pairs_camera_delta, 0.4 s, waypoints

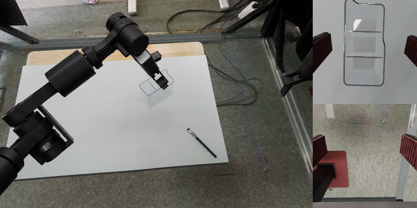R 455 -35 913, -1 48 88, 100 -6 4, 86. L 5 -91 1024, 28 30 91, 60 69 -41, 86. Camera 962, 0 -51 -86

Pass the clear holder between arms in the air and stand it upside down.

L: position x=-3 y=+18 z=+37 rotation rx=+0.2 ry=-0.3 rz=-0.2
